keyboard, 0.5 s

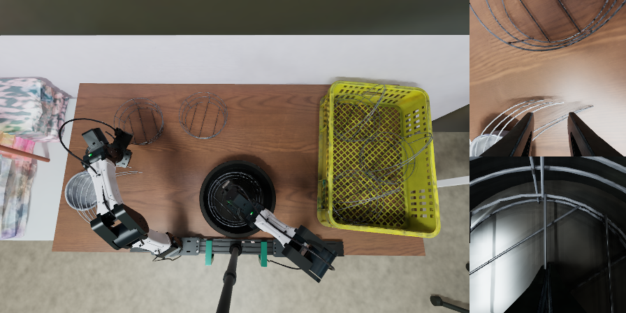R -19 1076 67, -38 85 35, 69 1 73, 3. L -469 967 228, -15 95 28, 92 24 -32, 31. Camera 1102, -1 98 22, 100 1 0

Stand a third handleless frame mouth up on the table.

R> a5 r35 w4 x3 L> a89 r1 s100 k7 j2
